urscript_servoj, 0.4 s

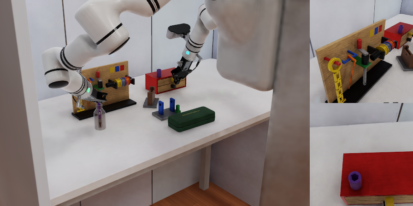R joints 59 99 -149 -66 -144 -54 255, 476 -137 49, 49 -2 -87, -5 -100 0, 0. L joints -12 -80 119 50 37 52 -74, 391 270 100, 53 -63 -57, -76 -64 0, 7. Camera -631 852 578, 72 -57 -39, -62 -78 0
servoj([1.0228, 1.7283, -2.5954, -1.1453, -2.5170, -0.9442, 4.4567]) # right
rq_move(255) # right
servoj([-0.2091, -1.3952, 2.0812, 0.8795, 0.6372, 0.9115, -1.2956]) # left
rq_move(228) # left

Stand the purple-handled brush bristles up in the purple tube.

servoj([0.9856, 1.6767, -2.6048, -1.2945, -2.5708, -0.9989, 4.5171]) # right
rq_move(177) # right
servoj([-0.2028, -1.3667, 2.0845, 0.9272, 0.6406, 0.8936, -1.3373]) # left
rq_move(255) # left
